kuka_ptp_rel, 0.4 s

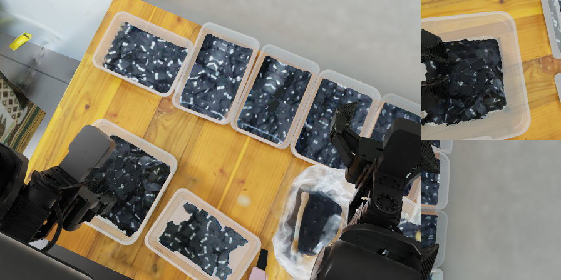R joints 9 -11 3 -100 -7 29 3, 501 -240 129, 83 10 -55, 14 -99 3, 95. L joints 5 45 -55 -117 76 31 60, 165 125 36, 25 -5 -97, -18 -98 0, 21. Camera 178 -88 960, 17 9 -98, 47 -88 0

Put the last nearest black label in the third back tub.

L: PTP_REL {A1 -0.30, A2 -0.48, A3 -0.19, A4 1.12, A5 -0.40, A6 -0.09, A7 -0.67}
L: GRIP(16.0)
